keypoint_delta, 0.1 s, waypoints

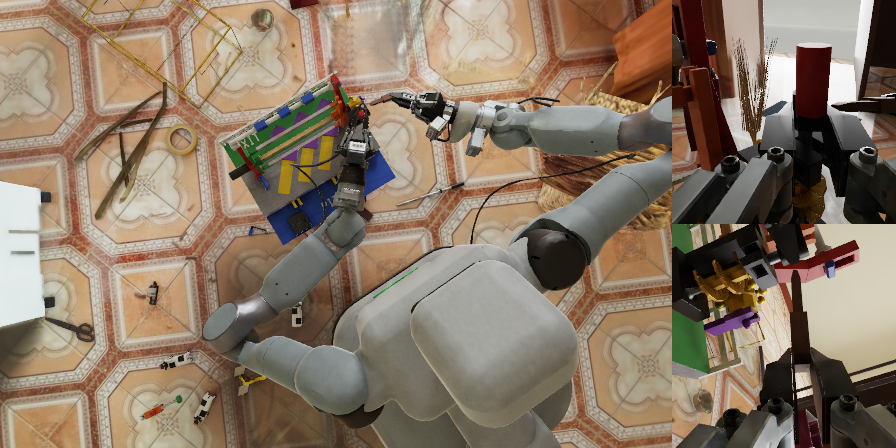R 139 1074 371, -95 6 30, 5 -94 33, 10. L 64 1061 335, 14 0 99, 99 -1 -14, 15. Camera 1533, 0 100 5, 100 0 0

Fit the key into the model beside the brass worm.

R504516510497480495494496476 L500500500496500501505500499
